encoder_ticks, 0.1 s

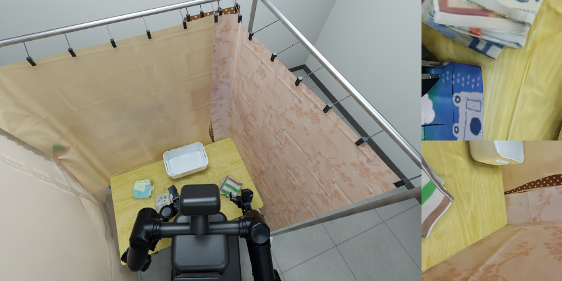R joints 57 -8 -4 -144 -4 29 4, 262 -233 167, 82 11 -56, 14 -99 1, 107. L joints 28 19 -17 -119 84 34 72, 211 136 31, 19 -2 -98, 50 -86 12, 9. Camera -88 -40 1470, 49 -1 -87, -2 -100 0
2700,1962,2007,412,2001,2378,2096,107,2365,2263,1854,689,3001,2432,2867,9

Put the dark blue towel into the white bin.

2700,1962,2007,412,2001,2378,2096,107,2368,2265,1853,692,3000,2433,2870,0
